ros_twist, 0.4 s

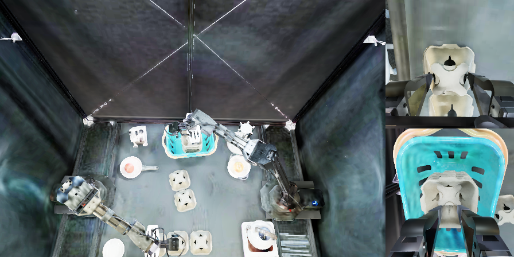R 275 -16 163, 3 5 -100, -99 -14 -4, 23. L -217 148 44, 0 0 -100, 100 6 0, 57. Camera -223 -3 1254, 44 -1 -90, 2 -100 2

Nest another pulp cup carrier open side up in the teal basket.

right_twist: {linear: {x: -0.110, y: -0.031, z: 0.096}, angular: {x: 0.78, y: -0.32, z: -0.12}}
right_gripper: {position: 0.022}
left_twist: {linear: {x: 0.006, y: -0.002, z: 0.039}, angular: {x: -0.02, y: 0.01, z: 0.01}}
left_gripper: {position: 0.021}
